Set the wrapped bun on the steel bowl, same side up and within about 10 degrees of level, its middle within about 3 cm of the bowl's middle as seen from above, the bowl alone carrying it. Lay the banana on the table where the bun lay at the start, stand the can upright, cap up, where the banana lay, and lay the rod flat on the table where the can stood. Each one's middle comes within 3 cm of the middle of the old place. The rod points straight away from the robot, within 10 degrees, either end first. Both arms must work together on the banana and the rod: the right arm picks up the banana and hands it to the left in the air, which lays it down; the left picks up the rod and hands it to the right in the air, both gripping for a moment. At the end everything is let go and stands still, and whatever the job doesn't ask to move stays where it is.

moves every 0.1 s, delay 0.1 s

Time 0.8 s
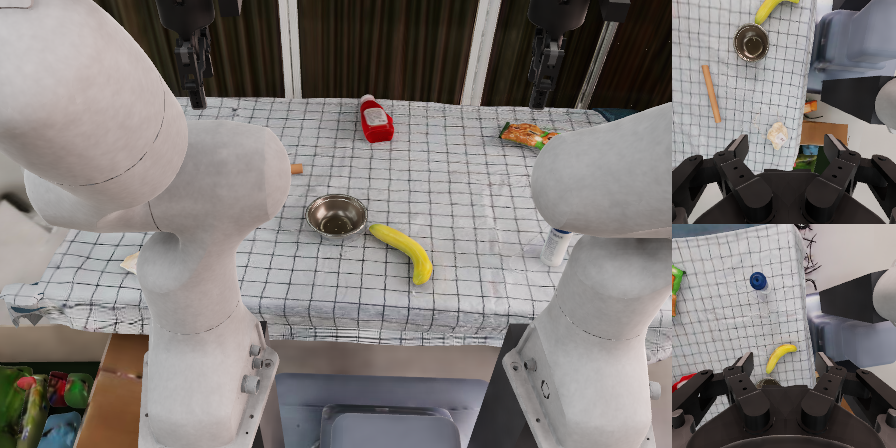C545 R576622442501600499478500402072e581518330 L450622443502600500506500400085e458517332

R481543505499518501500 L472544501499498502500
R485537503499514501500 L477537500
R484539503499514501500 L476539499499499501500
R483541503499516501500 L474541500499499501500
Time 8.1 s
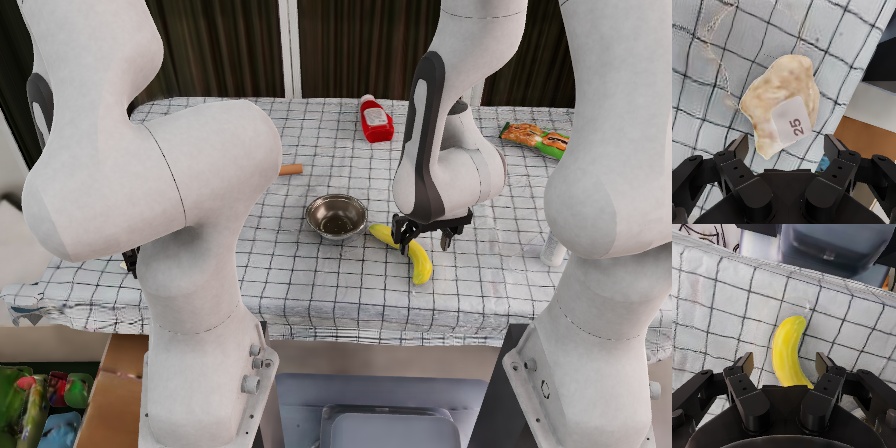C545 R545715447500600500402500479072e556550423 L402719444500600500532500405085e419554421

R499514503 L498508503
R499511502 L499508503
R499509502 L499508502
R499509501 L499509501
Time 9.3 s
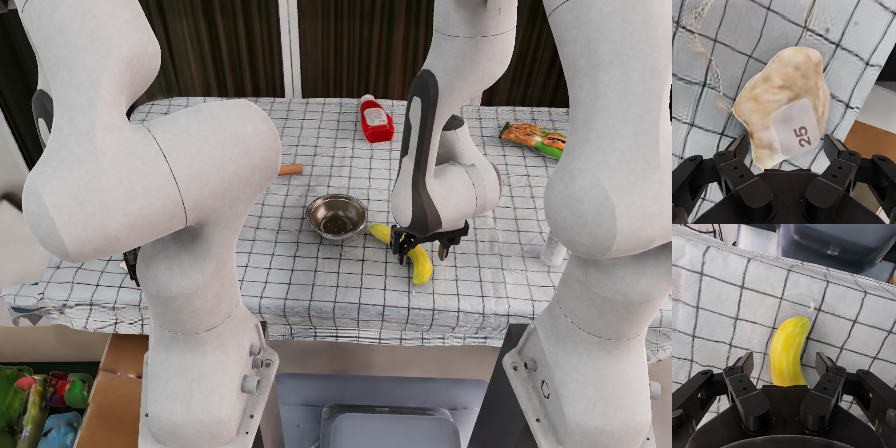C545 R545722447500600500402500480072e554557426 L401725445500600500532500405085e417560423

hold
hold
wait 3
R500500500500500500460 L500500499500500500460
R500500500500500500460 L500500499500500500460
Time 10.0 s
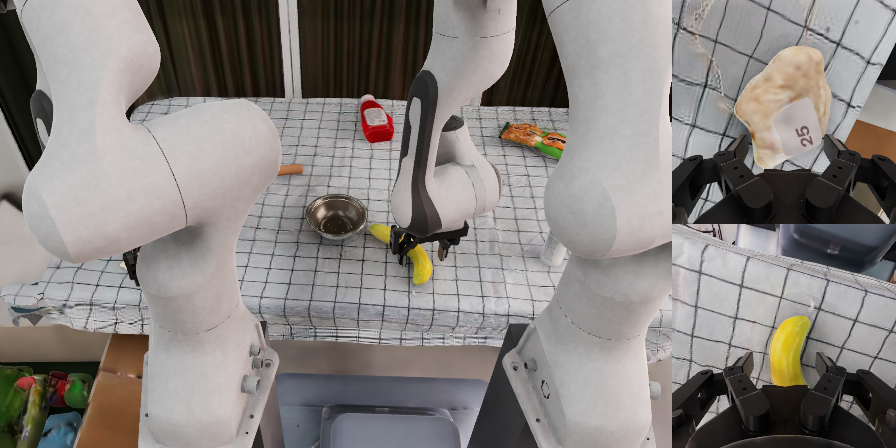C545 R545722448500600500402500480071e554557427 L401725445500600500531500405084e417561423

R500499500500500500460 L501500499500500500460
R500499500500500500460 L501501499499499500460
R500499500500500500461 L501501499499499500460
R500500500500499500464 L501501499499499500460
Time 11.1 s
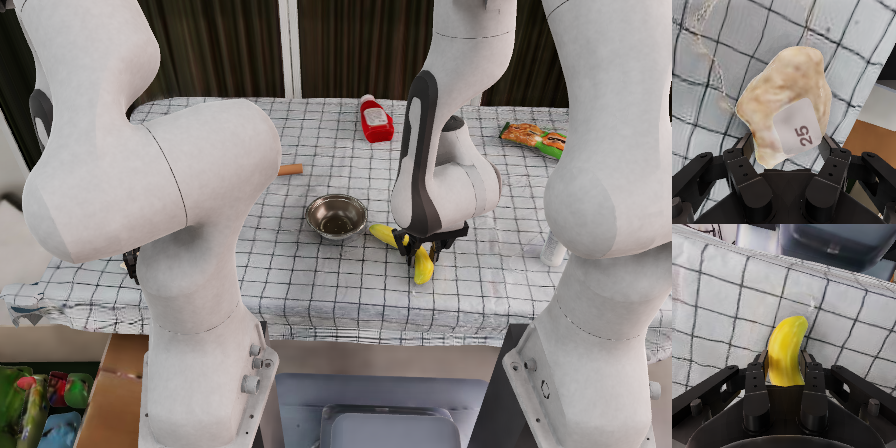C545 R545722448500600500402500480036e554557427 L401724445500600501531500405073e417560423

R502494500 L503487499
R504488501 L511475503500501500490
R505483502 L519463506500502500490
R506481503 L521459506
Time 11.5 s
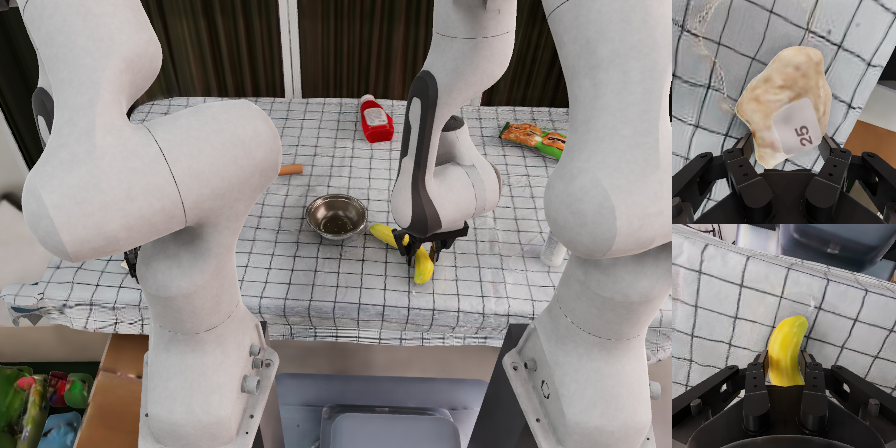C545 R545722448500600500402500480036e554557427 L402724446500600500531500405073e419559424

R508474505 L530457507500504500490
R510469506 L535458507499505500490
R512465505499497500490 L538462507499505500490
R514461504498495499490 L541467508499505500490
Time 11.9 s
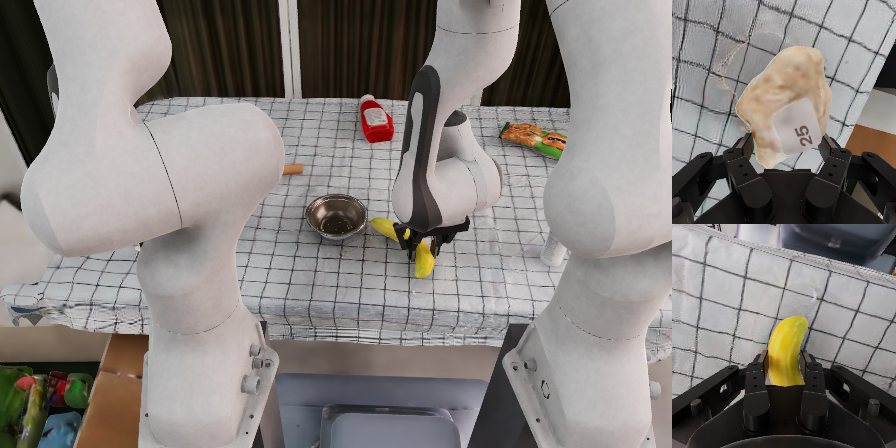C545 R546719451500600502402500480036e556554426 L412716451500600500525500403073e428552424

R515459504498493499490 L543471509500505500490
R515459504497492499490 L542475508500505500490
R515459505497491499490 L542478508500505500490
R516461506498491499490 L542480509500505500490
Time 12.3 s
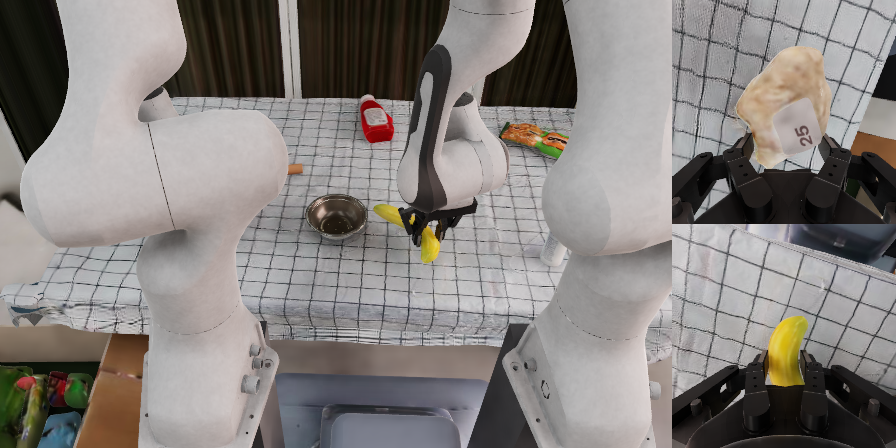C545 R548712456500600502403500475036e560548423 L426712457500600500519500402073e438548426

R515462506498491500490 L541481510500504500490
R515464507498491499490 L541481510500504500490
R514465507497491499490e519470479 L541481511500505500490
R512466508497491499490 L540482513500505500490
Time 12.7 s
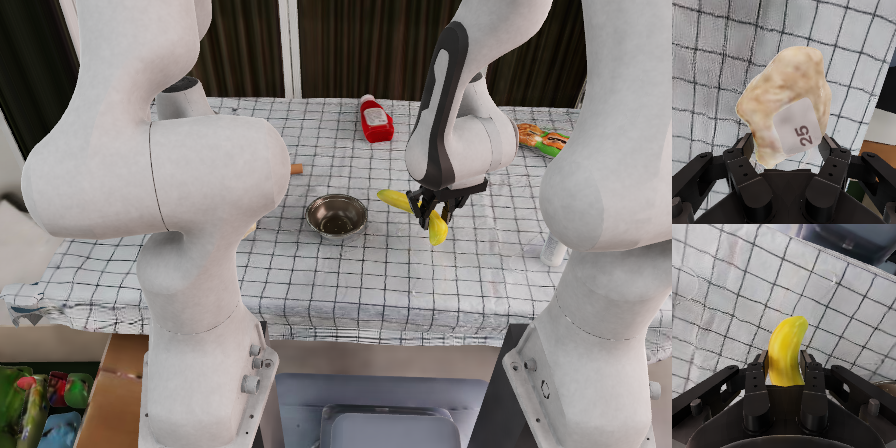C545 R551706461500600502405501468036e564543421 L438711460500600500514500401073e447547427

R510467510498491500490 L540482515500505500490
R509468513498492500490 L540483517500504500490
R509470514498493500490 L539483517500504500490
R510471516498492500490 L540484517500504500490
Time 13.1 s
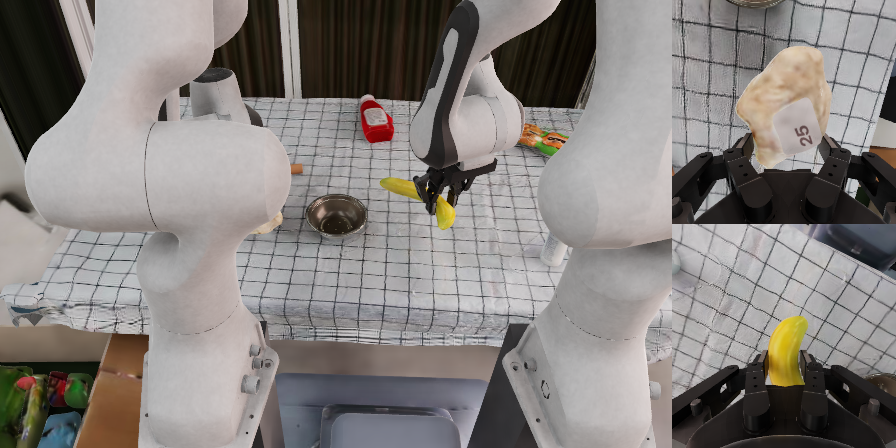C545 R554700465500600502408501461036e568539418 L451709465500600500507500400073e458546427

R510472517498492500490 L540484517500505500490
R509473515498492500490 L537485516500504499490
R508477510498494499490 L526486512
R506482503498495499490 L521486510500502499490
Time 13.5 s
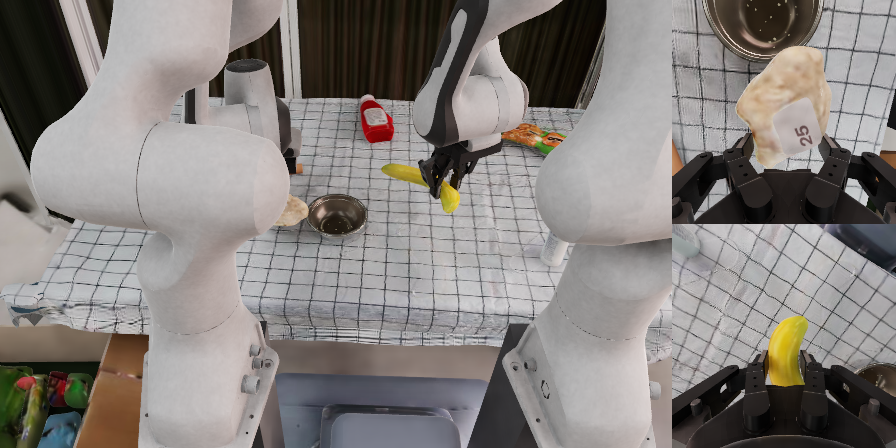C545 R556695472499600502411500455036e572537417 L464708470499600500501500400073e468546427

R504486497498497499490 L516487508
R503488494498497499490 L515487508500501499490
R503488493498497499490 L515488507500501499490
R504488493498498499490 L513488506500501499490
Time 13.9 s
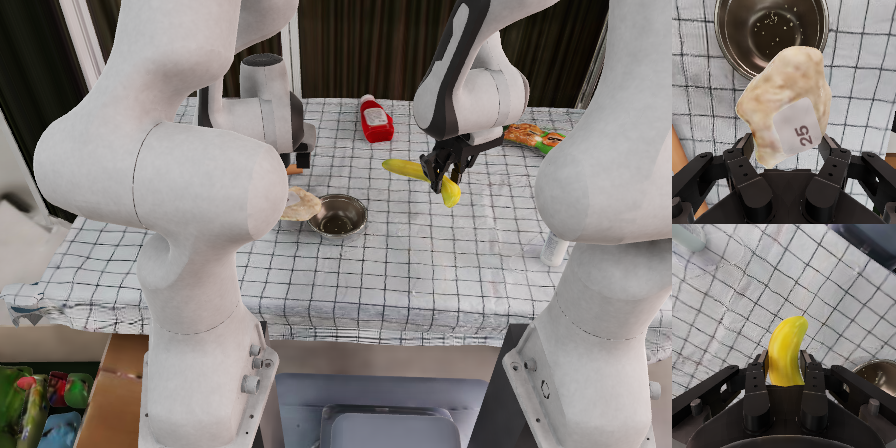C545 R556694474499600502411500454036e573536417 L470707473499600500499500400073e472546426

R504488493498498499490 L510489504
R505488493498498499490 L508490503500501499490
R505488493498498499490 L508490503
R505488493498498499490 L508490503
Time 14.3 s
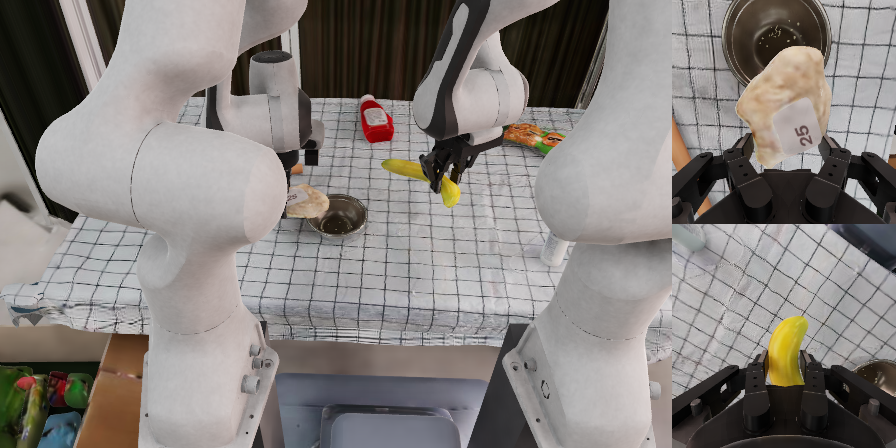C545 R556694474499600502411500454036e573536417 L474707475500600500497500400073e475546425

R505488493498498499490 L507490503500501500490
R505488493498498499490 L505491502
R504489494 L502491501
R503490495 L500492500
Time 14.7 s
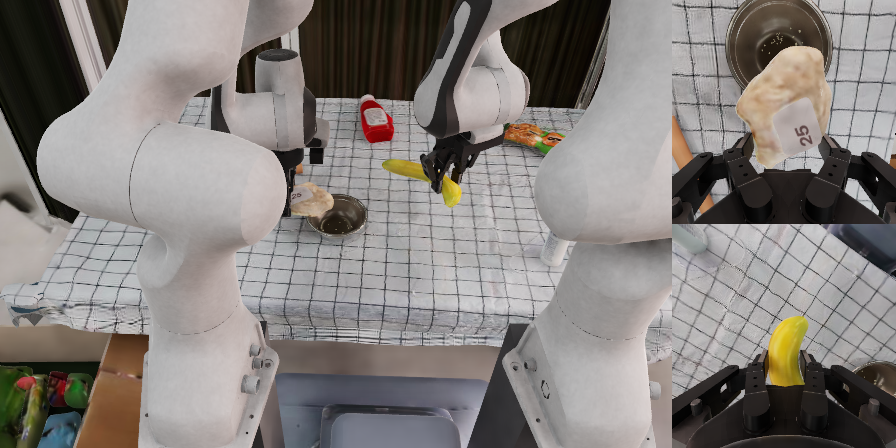C545 R557692473500600500412500453036e573535416 L476706476499600500495500400073e476546425

R502494495 L499492500
R501497495 L499492500
R500499494 L499492500
R500500495 L499492500
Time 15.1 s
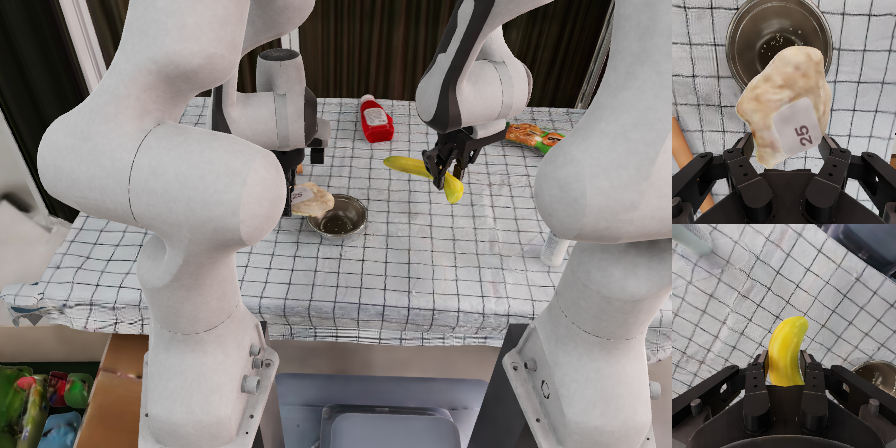C545 R557691473500600500412500453036e574534415 L476706476499600500496500400072e477546425

R501499495 L499492500
R501499496 L500492500
R501499496 L500492499
R501499496 L501493499
R501499496 L500495498
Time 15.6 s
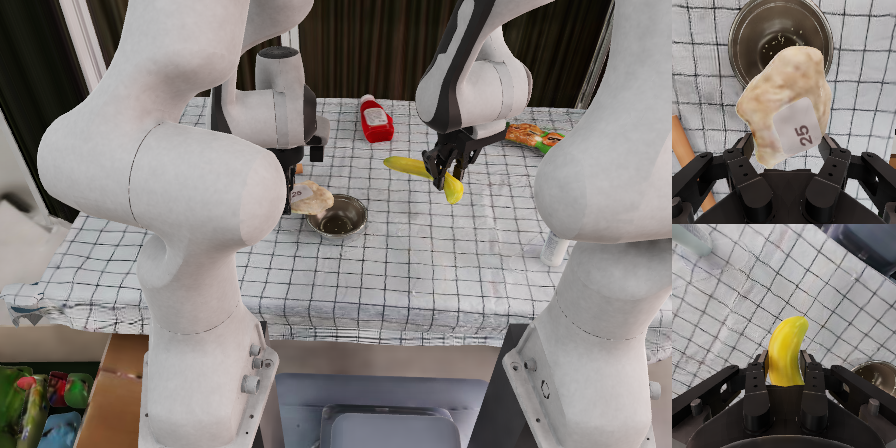C545 R557691473500600500412500453036e574534415 L476705476499600500496500400072e477545424

R501499496 L500496497
R501499496 L500497497
R500499497 L500497497
L500497497
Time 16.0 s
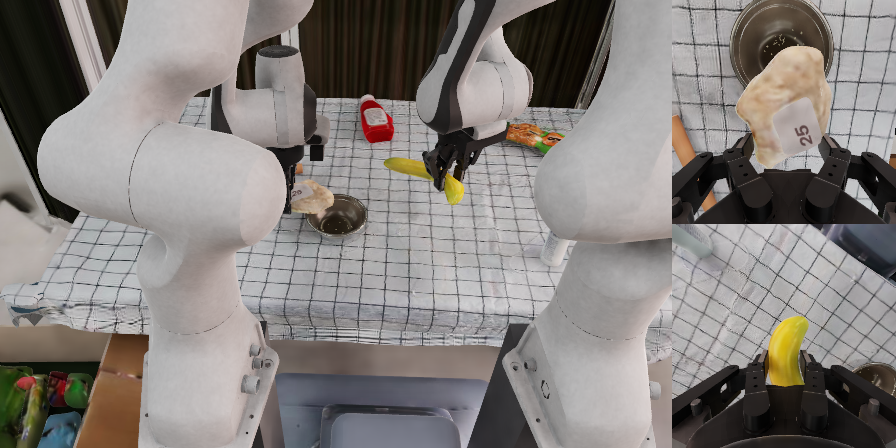C545 R557691472500600500412500452036e574534415 L476705476499600500496500400072e477545424

L500497497
L500497497
L500497497
L500497497
L500497497
L500497497
L500498498
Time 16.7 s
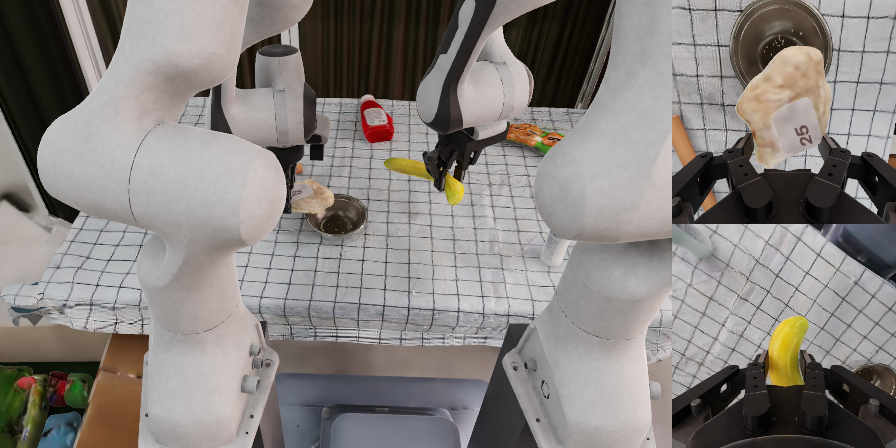C545 R557691472500600500412500452036e574534414 L476704476499600500496500400072e477545424

hold
hold
hold
hold
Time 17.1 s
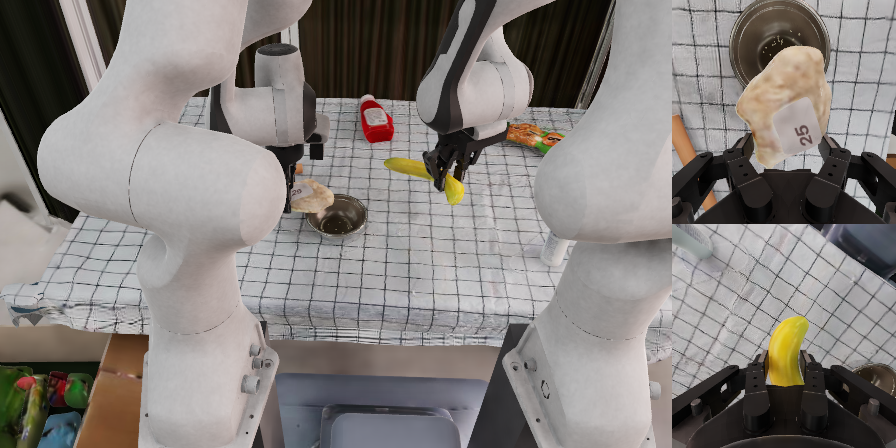C545 R557691472500600500412500452036e574533414 L476704476500600500496500400072e477544423

L514503503
L529504505
L533504507
L538508510
L536512512
L531515513
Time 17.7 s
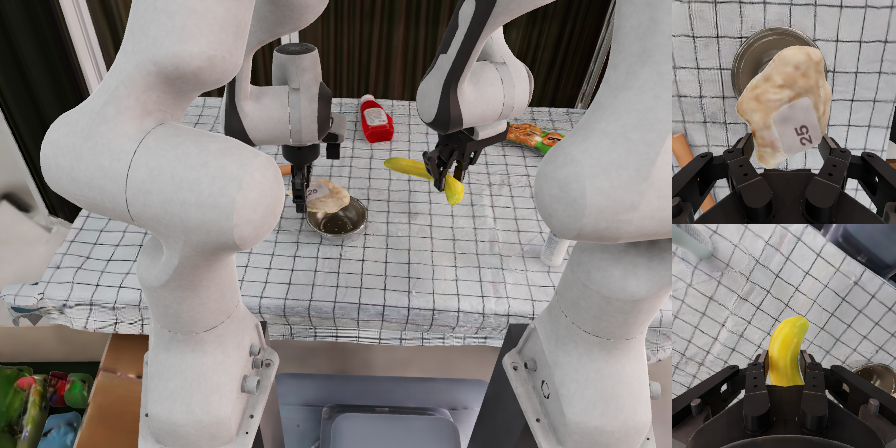C545 R557691472500600500412500452036e574533414 L485703475500600499494499400072e481544422

L523517513500499501490
L515522512
L509525512
L506526511
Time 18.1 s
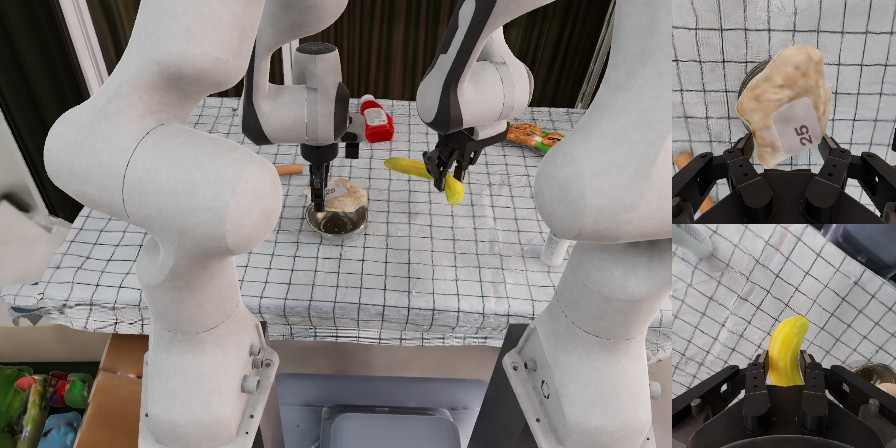C545 R557691472500600500412500452036e574533414 L493704477501600499494499400072e485546422

L505526510
L504522510
L504521509
L504521509
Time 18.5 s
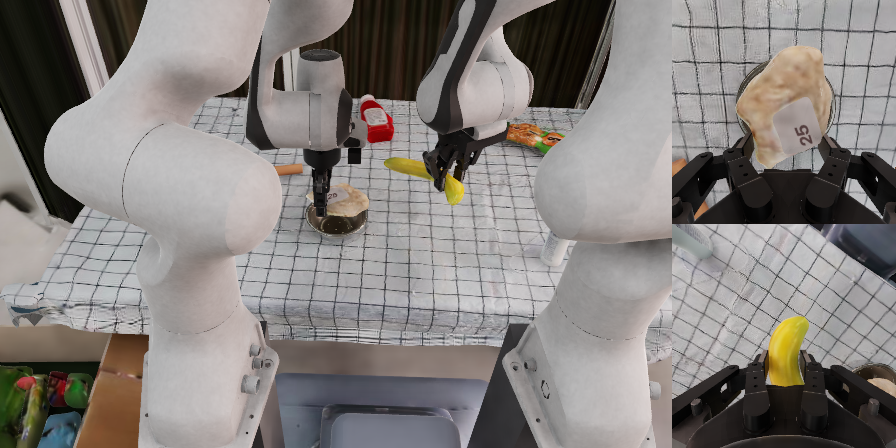C545 R557691472500600500412500452035e574533414 L494708477500600498494498400072e486549424

L504521508
L504521508
L504519508
L505516508
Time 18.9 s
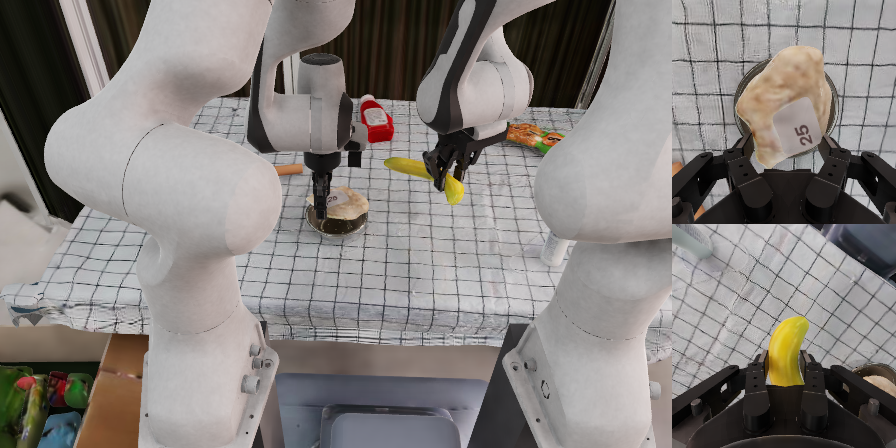C545 R557691472500600500412500452035e574533414 L494711477500600498494498400072e487551425

L505514508
L505513508
L505513508
L504513508
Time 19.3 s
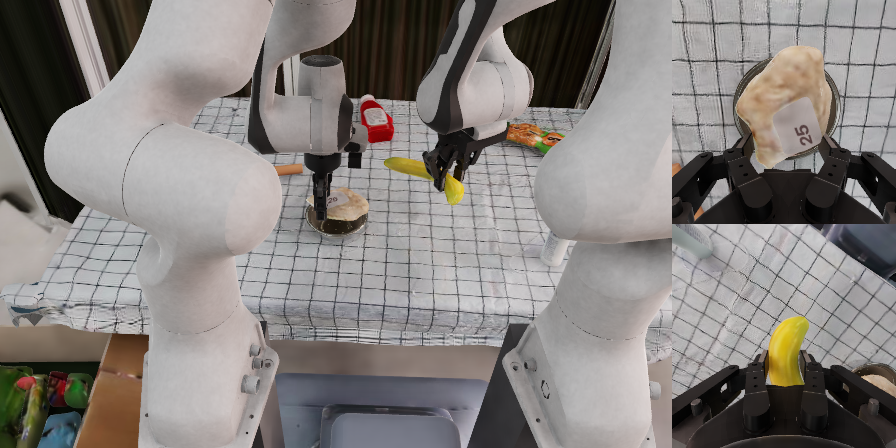C545 R557691472500600500412500452035e574533414 L494711478500600498494498400072e487552425

L504512507
L503510506
L503509505
L503508505
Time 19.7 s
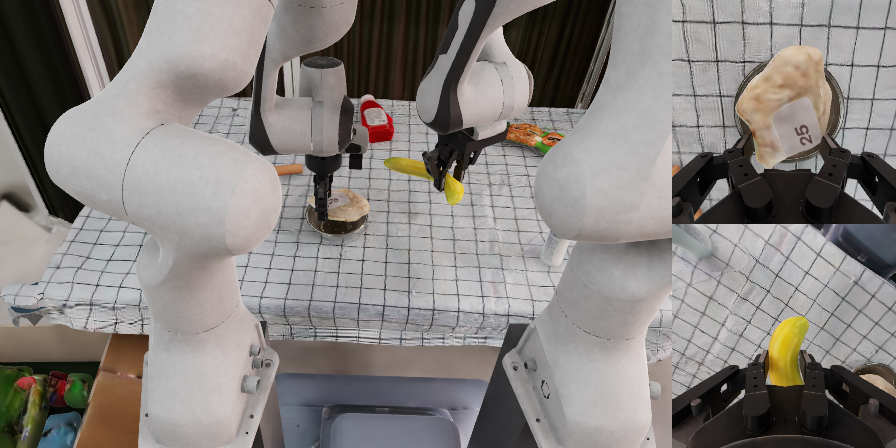C545 R557691472500600500412500452035e574533414 L494712478500600498494498400072e488553426

L503508505
L503508505
L503508505
L502507505
L501506503
L500504502
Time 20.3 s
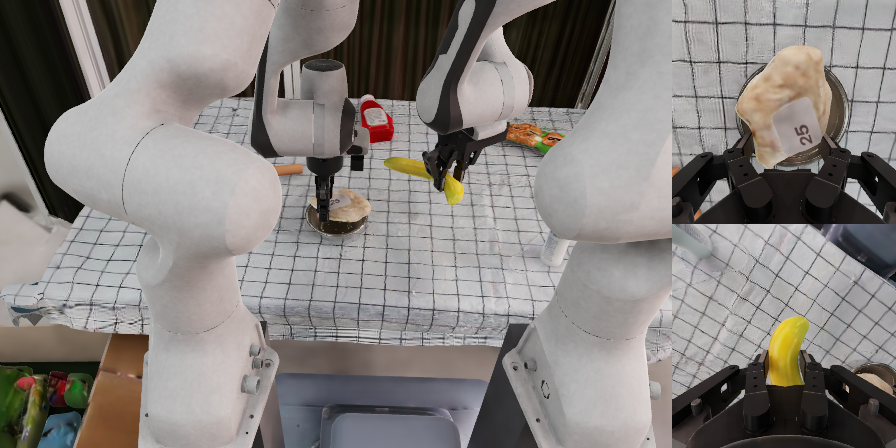C545 R557691472500600500412500452035e574533414 L495714479500600499495499400072e488554426

L500501502
hold
hold
L500500500500500500514
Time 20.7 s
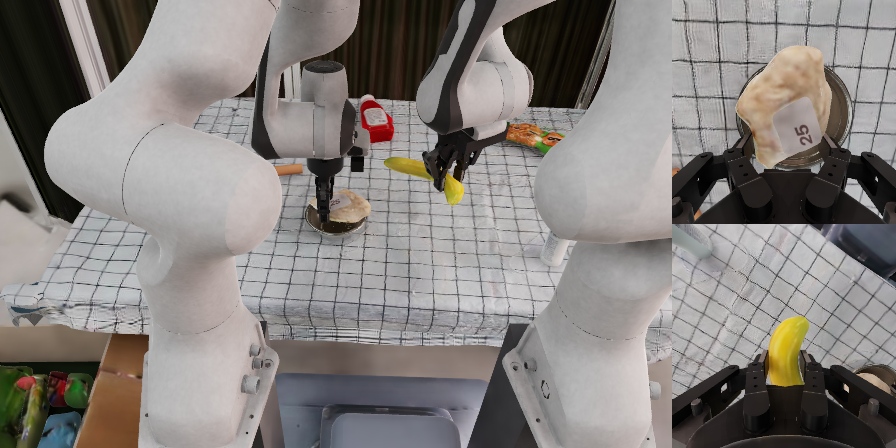C545 R557691472500600500412500452035e574533414 L495714479500600499495499400072e488555426

L500500500500500500513
L500500500500500500513
L500500500500500500509
hold
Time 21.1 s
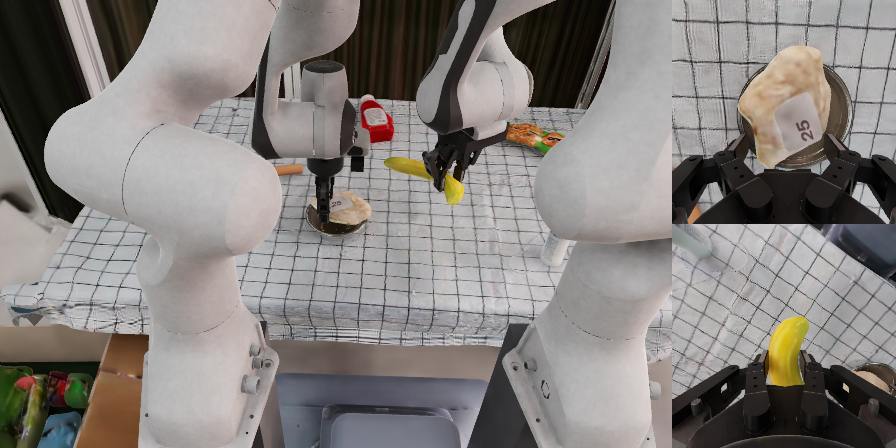C545 R557691472500600500412500452035e574533414 L495714479500600499495499400085e488555426

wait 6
L500495500
L500490500
L504477501500501499500
L507464501500502498500
L517448502499505492500
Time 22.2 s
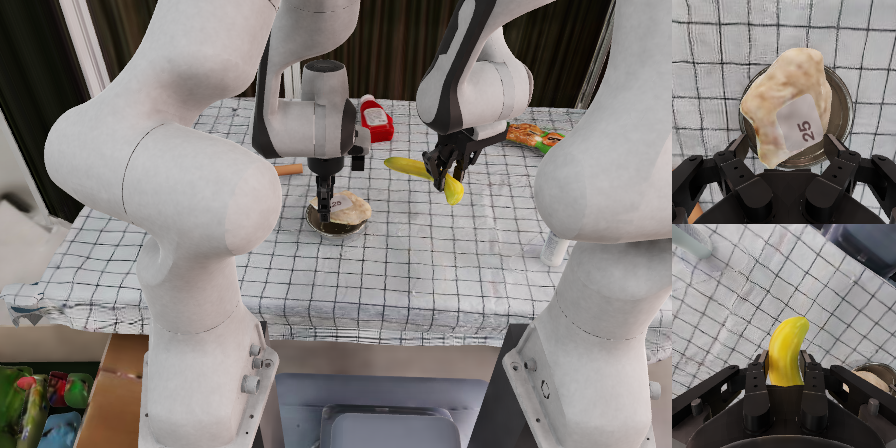C545 R557691472500600500412500452035e574533414 L496712481500600501495501400085e487553426

L526435499498509486500
L535431497496512481500
L537431497495514479500
L540437498494515478500
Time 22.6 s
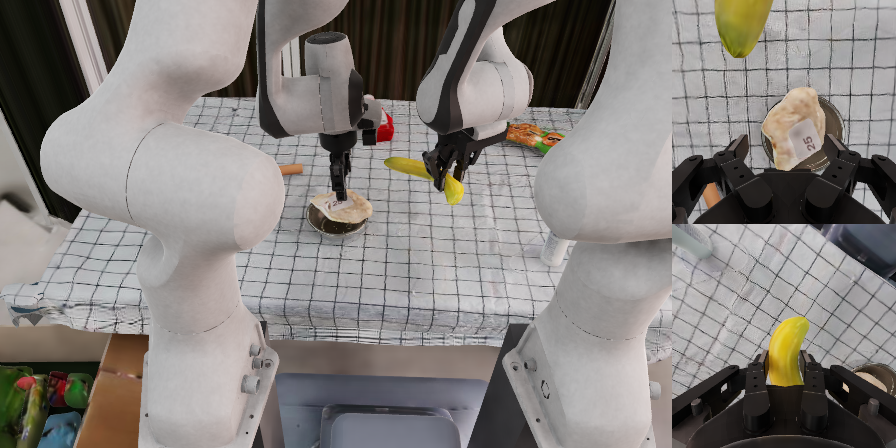C545 R557691472500600500412500452035e574533414 L507699483513599500489501401085e481546423

L543444498495515479500
L545457499495514481500
L545468500495514483500
L541478501495513485500
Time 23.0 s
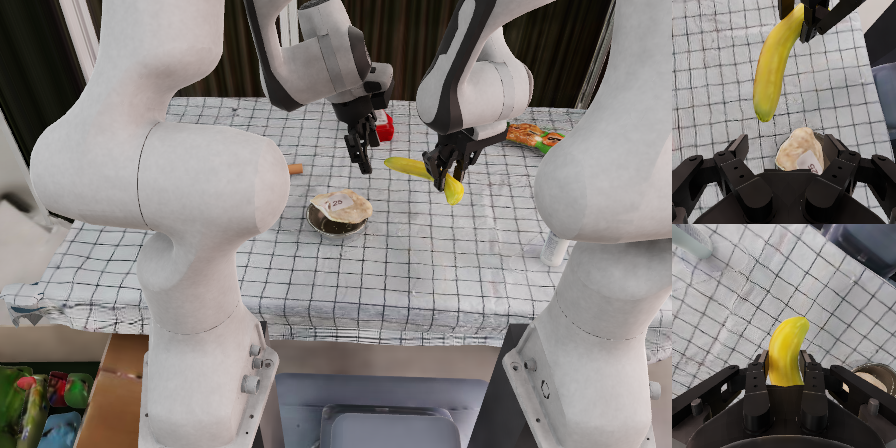C545 R557691472500600500412500452035e574533414 L521684484533594493477500403085e471539420

L537493501496511487500
L533506502496509489500
L528515501497507491500
L520515501497506492500
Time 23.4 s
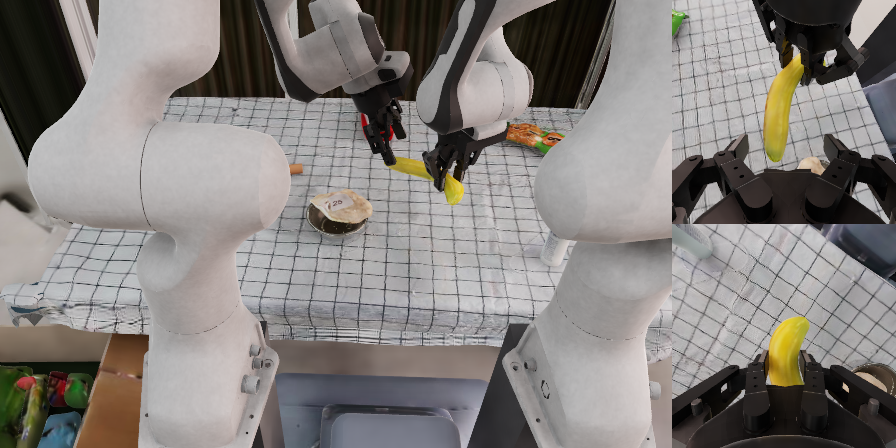C545 R557691472500600500412500452035e574533414 L535682484543589486469500405085e470542423

L514515501498505494500
L508512501499504496500
L505510501500503497500
L504508501500503497500
